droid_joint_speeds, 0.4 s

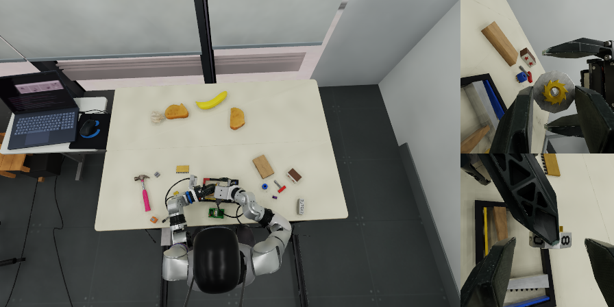R joints -33 -33 37 -33 -8 58 41, 283 -3 121, 46 62 -63, 88 -24 41, 59. L joints -25 3 15 8 -15 67 -71, 282 13 120, 32 -95 -1, -47 -17 87, 32. Camera 68 -35 1104, 35 -2 -94, -7 -100 0

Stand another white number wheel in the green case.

[-0.02, 0.00, 0.02, -0.01, -0.01, 0.03, 0.01, 0.73, 0.00, 0.00, 0.00, 0.00, 0.00, 0.00, 0.00, 0.75]
